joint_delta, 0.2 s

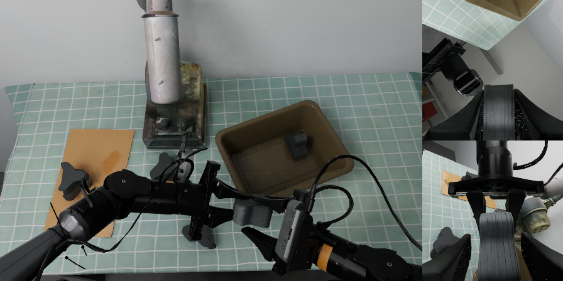R joints 73 44 -28 -62 20 30, 139 -56 270, 52 77 -38, 79 -25 57, 57. L joints -35 78 -43 -86 47 -31, 166 -31 246, 0 -90 -43, 77 -27 57, 31. Camera -7 6 853, 45 2 -89, -2 -100 -3

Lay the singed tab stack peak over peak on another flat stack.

R495498505501497498502 L505501505489510506496
